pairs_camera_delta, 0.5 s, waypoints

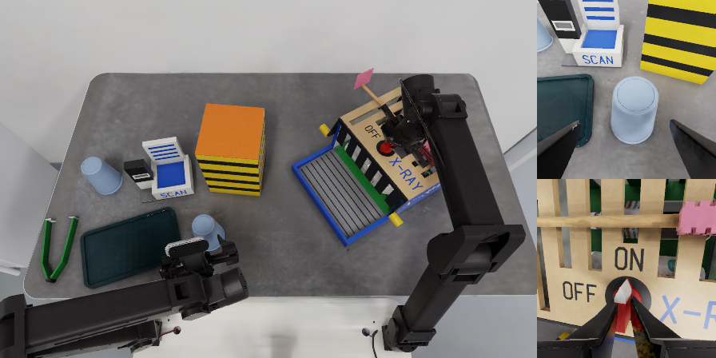R 305 -89 816, 0 14 99, 52 85 -12, 14. L -162 156 777, -19 -42 89, 97 -21 11, 89. Camera 893, 0 -43 -90

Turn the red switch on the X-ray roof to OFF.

R: rotation rx=+0.1 ry=+0.1 rz=+0.1 grip=-10 | L: position x=+10 y=+2 z=+9 rotation rx=+3.2 ry=-0.6 rz=-1.3
